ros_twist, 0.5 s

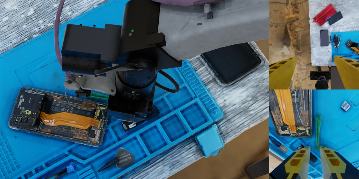R 231 -60 20, -1 11 -99, 77 -63 -8, 23. L 275 443 307, 46 -1 -89, -2 -100 0, 94. Camera 56 30 667, 28 -16 -95, -50 -87 0

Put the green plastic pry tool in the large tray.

right_twist: {linear: {x: 0.001, y: -0.001, z: 0.000}, angular: {x: 0.00, y: 0.00, z: 0.00}}
right_gripper: {position: 0.024}
left_twist: {linear: {x: 0.000, y: 0.000, z: 0.000}, angular: {x: 0.00, y: 0.00, z: 0.00}}
left_gripper: {position: 0.094}
